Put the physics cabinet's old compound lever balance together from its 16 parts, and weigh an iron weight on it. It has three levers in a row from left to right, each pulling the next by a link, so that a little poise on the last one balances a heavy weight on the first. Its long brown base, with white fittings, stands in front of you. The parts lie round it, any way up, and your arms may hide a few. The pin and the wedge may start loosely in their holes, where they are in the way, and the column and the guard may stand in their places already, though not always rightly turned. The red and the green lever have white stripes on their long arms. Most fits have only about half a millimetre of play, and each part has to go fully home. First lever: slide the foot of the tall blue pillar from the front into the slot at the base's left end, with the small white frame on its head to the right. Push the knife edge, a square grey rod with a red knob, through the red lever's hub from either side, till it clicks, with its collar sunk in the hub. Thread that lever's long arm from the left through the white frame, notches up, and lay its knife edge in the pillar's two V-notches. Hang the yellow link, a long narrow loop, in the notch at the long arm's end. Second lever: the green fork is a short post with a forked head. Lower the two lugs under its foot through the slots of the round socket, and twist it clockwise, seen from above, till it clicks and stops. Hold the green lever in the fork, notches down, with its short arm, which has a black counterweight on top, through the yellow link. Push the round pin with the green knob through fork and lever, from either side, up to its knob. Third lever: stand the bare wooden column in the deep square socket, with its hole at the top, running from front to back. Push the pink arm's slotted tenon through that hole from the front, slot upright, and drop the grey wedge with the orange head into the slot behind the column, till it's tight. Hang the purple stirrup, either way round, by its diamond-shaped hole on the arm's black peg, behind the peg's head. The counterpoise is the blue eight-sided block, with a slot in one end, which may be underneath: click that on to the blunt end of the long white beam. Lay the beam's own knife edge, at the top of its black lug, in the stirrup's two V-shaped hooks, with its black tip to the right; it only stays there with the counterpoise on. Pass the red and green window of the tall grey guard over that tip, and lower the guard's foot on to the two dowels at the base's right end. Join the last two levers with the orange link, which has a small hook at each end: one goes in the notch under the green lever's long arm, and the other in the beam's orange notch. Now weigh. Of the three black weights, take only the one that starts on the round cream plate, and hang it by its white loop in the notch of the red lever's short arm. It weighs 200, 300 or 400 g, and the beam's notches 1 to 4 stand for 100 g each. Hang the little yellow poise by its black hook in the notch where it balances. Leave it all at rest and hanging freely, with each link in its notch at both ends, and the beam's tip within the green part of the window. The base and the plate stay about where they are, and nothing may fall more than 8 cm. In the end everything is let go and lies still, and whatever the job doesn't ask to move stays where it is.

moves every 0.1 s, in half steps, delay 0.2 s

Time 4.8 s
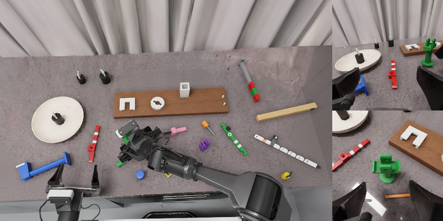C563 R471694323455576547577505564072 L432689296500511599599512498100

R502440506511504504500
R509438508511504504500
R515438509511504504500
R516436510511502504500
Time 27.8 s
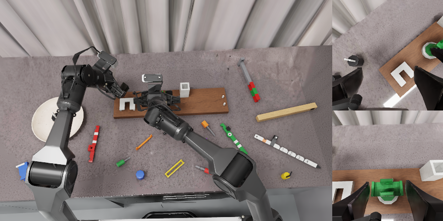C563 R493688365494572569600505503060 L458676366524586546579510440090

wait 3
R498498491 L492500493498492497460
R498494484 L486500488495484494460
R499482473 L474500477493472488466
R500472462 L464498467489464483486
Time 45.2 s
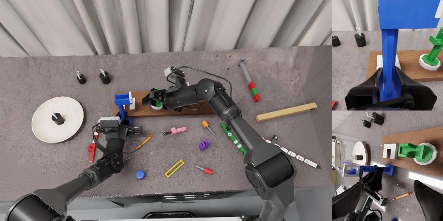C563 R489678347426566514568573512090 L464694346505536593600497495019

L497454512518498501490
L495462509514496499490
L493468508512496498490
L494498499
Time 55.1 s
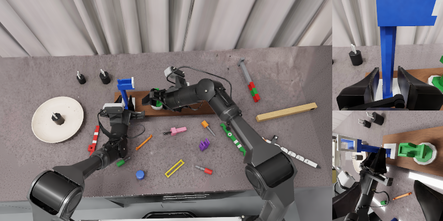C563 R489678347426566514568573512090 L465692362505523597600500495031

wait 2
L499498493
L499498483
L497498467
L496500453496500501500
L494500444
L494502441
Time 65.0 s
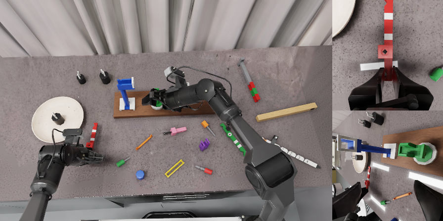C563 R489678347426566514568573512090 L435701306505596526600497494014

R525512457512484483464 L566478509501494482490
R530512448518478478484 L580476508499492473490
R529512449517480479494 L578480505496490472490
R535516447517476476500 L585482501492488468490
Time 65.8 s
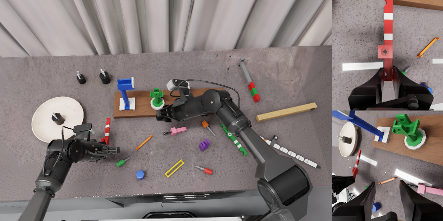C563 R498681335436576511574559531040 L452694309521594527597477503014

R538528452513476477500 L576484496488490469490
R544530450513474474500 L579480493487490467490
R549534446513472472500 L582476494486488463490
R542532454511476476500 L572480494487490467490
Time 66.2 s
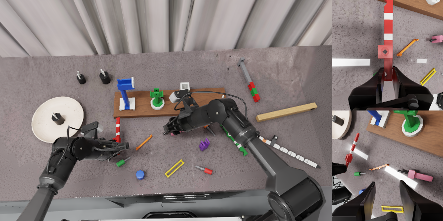C563 R505682327443581510576548545040 L463691309533591525592463511014

R547536453510474474500 L575476492485490466490
R553540451510472471500 L581470492483488462490
R548538457507476474500 L571472493485490468490
R551540455509474473500 L573468493483490465490
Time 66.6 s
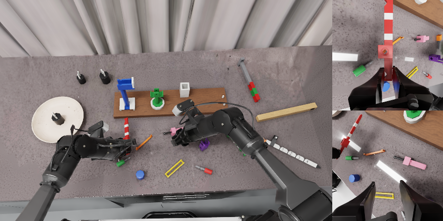C563 R512685319450586509573537557040 L472687308545587522585451519014

R557544452509472470500 L576464493483490462490
R550542460507476474500 L569468494484490467490
R556544458506474472500 L571462493481490464490
R561548454506470469500 L575454494480488462490
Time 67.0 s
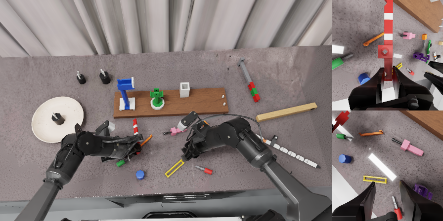C563 R520688311458591508568525569040 L481683308556581518576441528014

R554544462504474473500 L565460495483490465490
R557546462505474471500 L567454495481490464490
R558546464504474469500 L566452496480490462490
R555546467502476470500 L562452497483490465490
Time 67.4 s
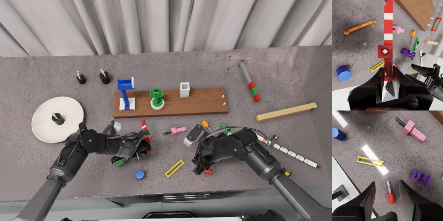C563 R527691305466594508560515578040 L489679308566574516565434537014

R549542471502480473500 L557452498483490465490
R541538481500482477500 L553452499484492467490
R536536484498486478500 L550454499485492468490
R531534488497488480500 L544458498488494472490
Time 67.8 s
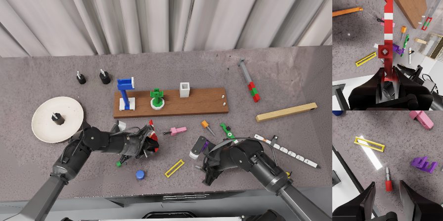C563 R534694299473596509552507585040 L495674308574566514554429546014

R527530492497490480500 L536464497489496476490
R522528495496492482500 L532466498491496479490
R519526498496494485500 L532466498493496478490
R516526500494496487500 L532464498493496478490
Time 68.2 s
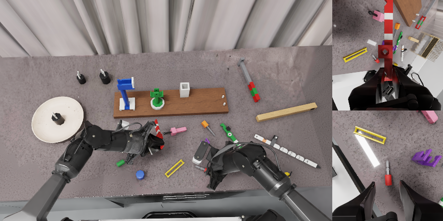C563 R536695297476597509548504588040 L499671309578560514547427550014

R514526502494496487500 L530464499493498478490
R514526502494498487500 L530464499493498478490
R514526502494498487500 L526466497492498481490
R511522501493498488500 L522470495495500484490
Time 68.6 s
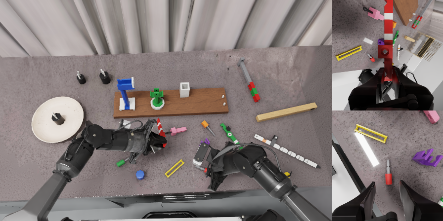C563 R537695297476597509547503588040 L501669310581557515542426553014

R508518501495500491500 L519474492496500485490
R504510499498500494500 L519476492494500487490
R503504500 L519476492494500487490
L518478491494500487490
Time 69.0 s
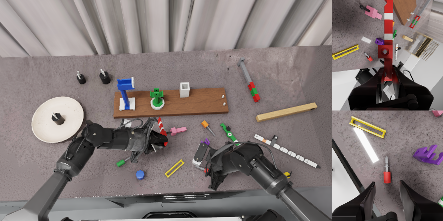C563 R538698297481598507546503589040 L502668310582556515540426553014

L515480493496500488490
L509486495498500491490
L506492498
L503496498
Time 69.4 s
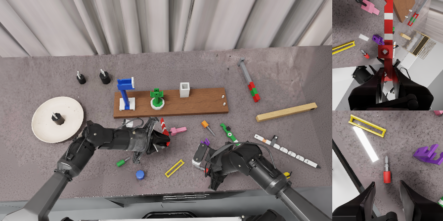C563 R538698297481598507546502589040 L504666310584552515537425555014

hold
hold
hold
R499514498495500497500
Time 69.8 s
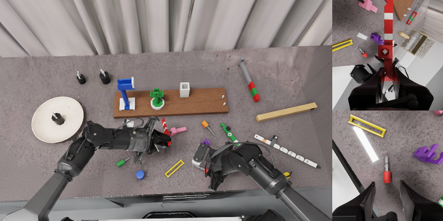C563 R538698297481598507546502589040 L504665310585551514536425555014

R497530500491500492500
R497538500490500490500
R497536500491500492500
R495530504495500494500
R495518504
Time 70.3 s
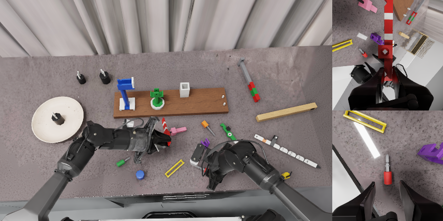C563 R539703296486599502546505588040 L504665310585551514536425555014

R497514502498500497500
R497514502
R497516502498500497500
R497516502498500497500
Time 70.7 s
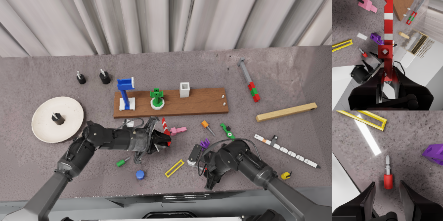C563 R538706296489599499547506588040 L504665310585551514536425555014

R498518501496500495500
R498512501
R500506503
hold
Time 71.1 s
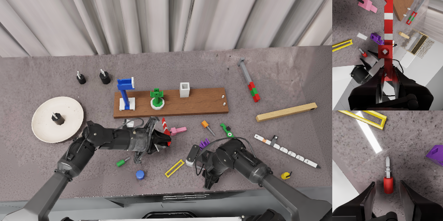C563 R538709296491600496547508588040 L504665310585551514536425555014

hold
hold
hold
R500498500503498500460
R500498500501498502460
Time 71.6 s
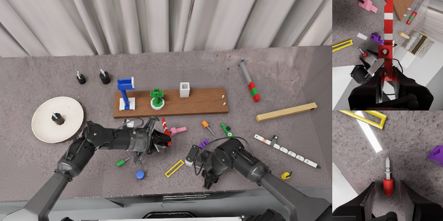C563 R538710296492600496547508588040 L504665310585551514536425555014

R500498500501498502475
R500498500500498500486
R499498498500498500486
R499498498500500500486
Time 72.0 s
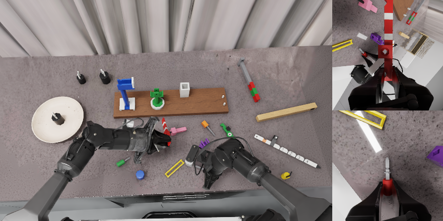C563 R538710296492600496547507588015 L504665310585551514536425555014

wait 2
R501482502502500503490
R501468502507502505490
R501456502509500508490
R500450500509500508490
R500466500505502506490
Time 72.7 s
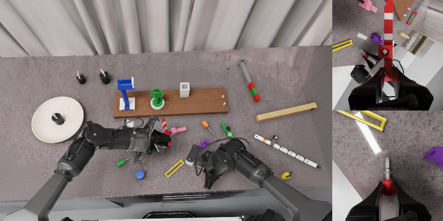C563 R538707297490599499546506589015 L504665310585551514536425555014

R501480502
R500492503
R500494503
R501494504
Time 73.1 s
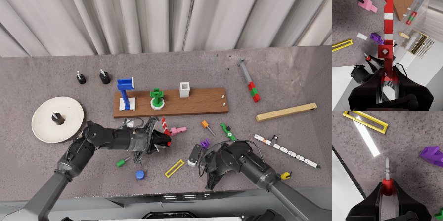C563 R538703296488599502545504589015 L504665310585551514536425555014

R499494506
R498496504
hold
hold
hold
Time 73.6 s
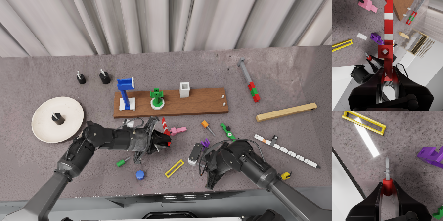C563 R538702297487599502546504589015 L504665310585551514536425555014

R487492506502494506490 L503500500
R474486513504490512490 L504502499
R454472526510482523490 L504502499
R440464537514478530490
R433454548520474535490
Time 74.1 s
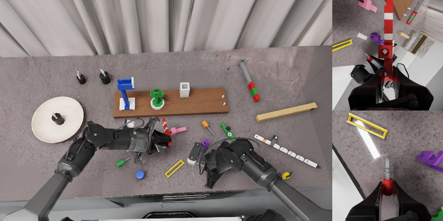C563 R536700298483599502543505590015 L505665309585551514536424555014

R431450555523474535490
R448462544520482528490
R452460543520486525490
R457460542520488525490
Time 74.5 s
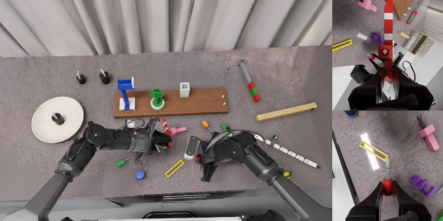C563 R527694304467594507530504595015 L505665309585551514536424555014

R460458542520488525490
R463460540520492522490
R469464535518494519490
R472468532515496516490
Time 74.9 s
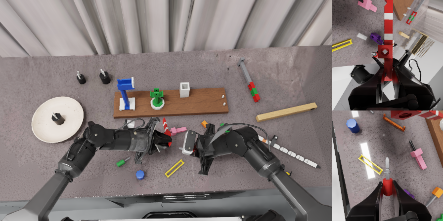C563 R521688309456589511522498598015 L505665309585551515536424555014

R476472527511498514490
R479476525511500514490
R480476523510500513490
R482476522511500514490
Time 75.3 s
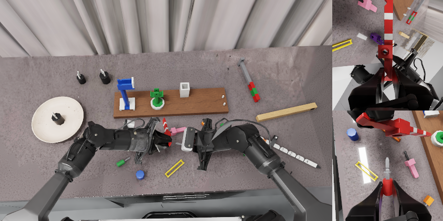C563 R518685312451586514518494598015 L505665309585551515536424555014

R482474522512500511490
R480474523513502513490
R483476521509502511490
R485482517506504511490
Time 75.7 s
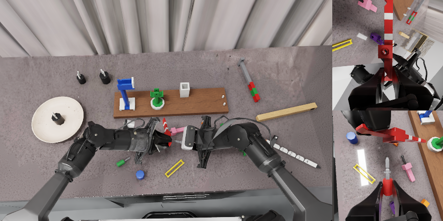C563 R517683314448584516516491598015 L505665309585551515536424555014

R487484513505504509490
R489486512505504509490
R489486512505504509490
R489486512505504509490
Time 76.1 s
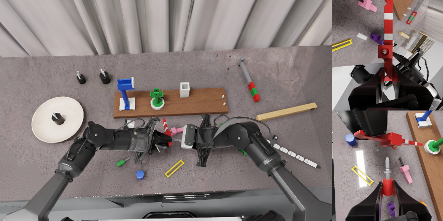C563 R517682315447583517515490598015 L505665309585551515536424555014

R492488509503504508490
R495492507
R498496504
hold
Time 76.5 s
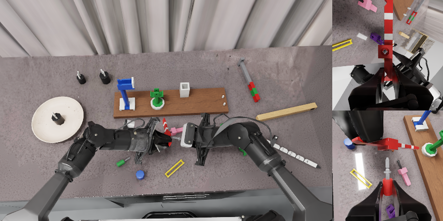C563 R515681316445581519517489598015 L505665309585551515536424555014

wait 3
R495498497501498494490
R489496496500498490490
R489496496501498489490
R493502495498498491490
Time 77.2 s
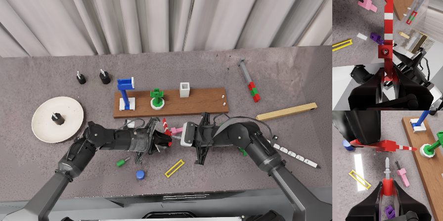C563 R515680317445581520518488598015 L505665309585551515536424555014

R499506493498498494490
R501506494
R501506494
R501506494
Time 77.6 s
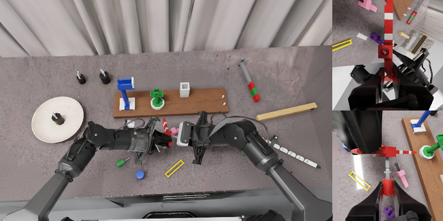C563 R513679317446582520517487598015 L505665309585551515536424555014

R502504496
R500502497
hold
hold
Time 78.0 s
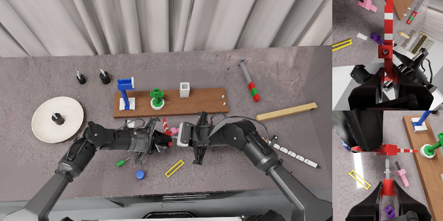C563 R514680317448583520517487598015 L505665309585551515536424555014

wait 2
R502498499497500500490
R504498499496498501490
R503498498
hold
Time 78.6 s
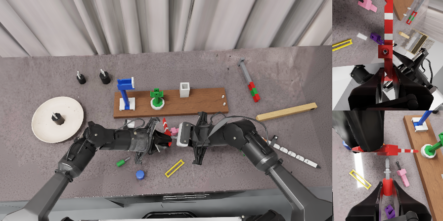C563 R514680316448583519516488598015 L505665309585551515536424555014

hold
hold
hold
hold
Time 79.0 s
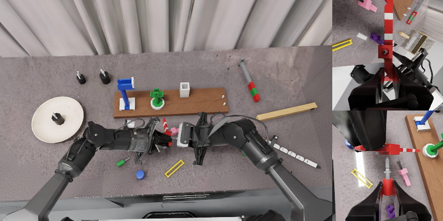C563 R514680316448584517515489598015 L505665309585551515536424555014

hold
hold
hold
R500500500498502501490
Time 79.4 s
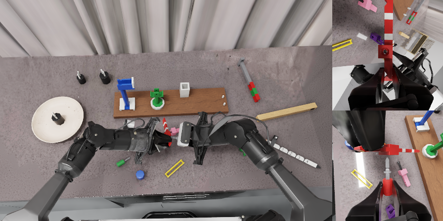C563 R514680316447583517515489598015 L505665309585551515536424555014

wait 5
R496498501
R490496500
R489496499
R486494498
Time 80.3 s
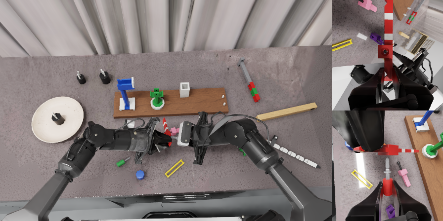C563 R514680316447583517516490598015 L505665309585551515536424555014

R484494500
R490496500
R492496499
R493496498
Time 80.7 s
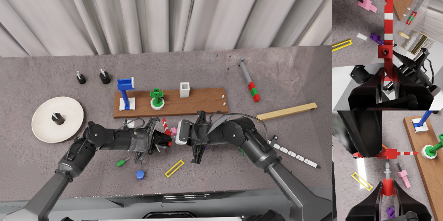C563 R513679316447583517518491598015 L505665310585551515536424555014

R494496499
R497496500
R497496500
R498496501
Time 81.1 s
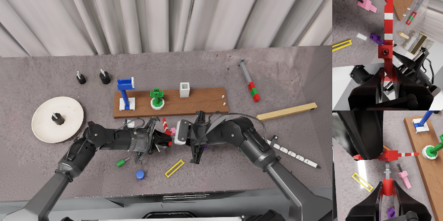C563 R512679316447583517517491598015 L505665310585551515535424555014

R498496501
R497496500
hold
hold
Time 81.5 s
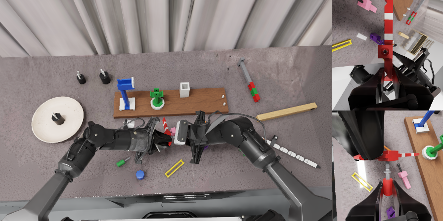C563 R512679316448583517517490598015 L505665310585551515535424555014

hold
R493496501500500503490
R488494502
R484490502
R480488501
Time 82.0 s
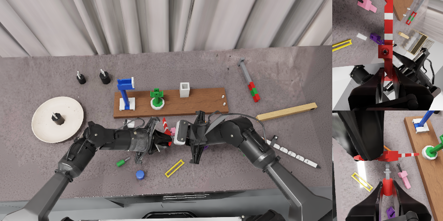C563 R512679316448584517517490598015 L505665310585551515535424555014

R483490501502500503490
R484490500
R487490503 L500502500
R490488503501500504490 L502502499
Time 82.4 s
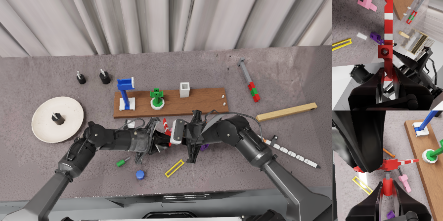C563 R509678316447583517517491598015 L505665309585551514536424555014

R491488502 L503504498498502501490
R491486502502500506490 L503504495
R491488502502500506490 L503504495
R491488502502500506490 L503504495
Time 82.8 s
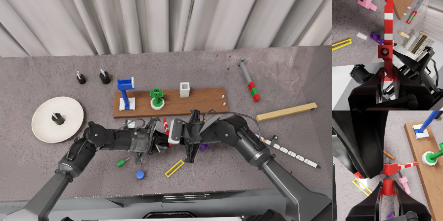C563 R507677316447583517516490598015 L505665309585551514536424555014

R493488501502500506490 L503504495
R493488501502500506490 L503504495
R491488502502500506490 L503504495
R494488502 L503504495
R494488502 L503504495
R494490502 L503504495
R493490501 L502504496
R494492499 L502504496
R494492499 L502504496
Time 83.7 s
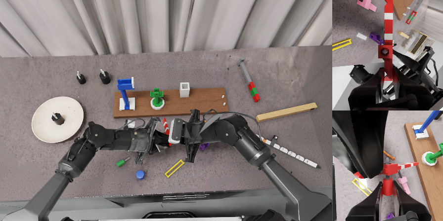C563 R507677317446583517516490598015 L505665309585550515535424555014

R494492499 L502504496
R496492501 L502504496
R496494501 L502504496
R496494501 L502504496
R497494500 L502504496
R497494500 L502504496
R497494500 L502504496
R497496500 L502504496
R497496500 L502504496
R497496500 L502504496
R497496500 L503504495
R497496500 L502504496
R497496500 L502504496
R497496500 L502504496
R503500500500500500490 L502504499
R506504501500502497490 L500502500499500498490
R510508503 L498502504
R508506501 L497502502
R508506501
R510506500
